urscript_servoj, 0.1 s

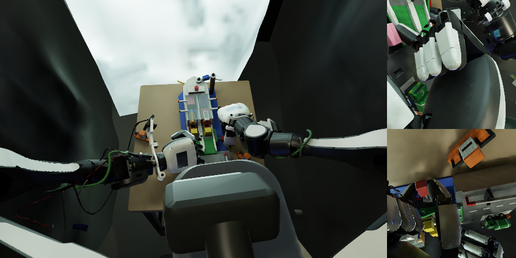R joints -27 -69 50 -82 -48 32, 417 -92 23, -11 56 -82, -99 -6 10, 17, tips 44 94 64, 45 51 70, 22 75 5, 35 74 -9, 46 75 -28. L joints 49 -58 46 32 -40 103, 371 55 59, 22 -18 -96, 1 -98 19, 14, tips 40 -93 70, 39 -52 72, 22 -73 14, 35 -74 -2, 50 -73 -16. Camera 22 43 765, 51 -3 -86, -4 -100 1
servoj([-0.4729, -1.2014, 0.8647, -1.4300, -0.8296, 0.5563]) # right
rq_move(209) # right
set_thumb([0.044, 0.094, 0.064]) # right
set_index([0.045, 0.051, 0.070]) # right
set_middle([0.022, 0.075, 0.005]) # right
set_ring([0.035, 0.074, -0.009]) # right
set_little([0.046, 0.075, -0.028]) # right
servoj([0.8621, -1.0074, 0.7973, 0.5631, -0.7037, 1.7939]) # left
rq_move(218) # left
set_thumb([0.040, -0.093, 0.070]) # left
set_index([0.039, -0.052, 0.072]) # left
set_middle([0.022, -0.073, 0.014]) # left
set_ring([0.035, -0.074, -0.002]) # left
set_little([0.050, -0.073, -0.016]) # left

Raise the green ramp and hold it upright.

servoj([-0.4724, -1.2025, 0.8645, -1.4286, -0.8332, 0.5559]) # right
rq_move(255) # right
servoj([0.7664, -0.9778, 0.8223, 0.7153, -0.6355, 1.4683]) # left
rq_move(255) # left
